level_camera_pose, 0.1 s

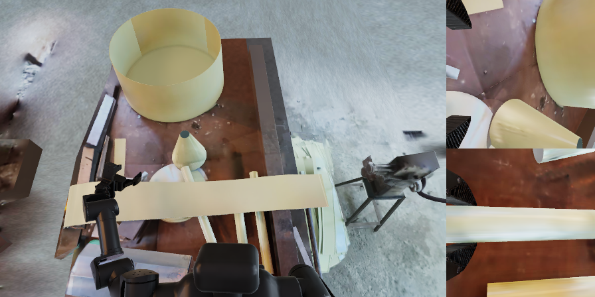R 132 1406 15, -16 94 30, 98 14 11, 49. L -460 1241 535, 27 59 76, 94 2 -34, 105. Camera 1440, 1 88 47, 100 -1 0
R533851254484594530598514511049 L385810384527559576594502466105

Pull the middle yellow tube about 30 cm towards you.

R533851248483594529598514511037
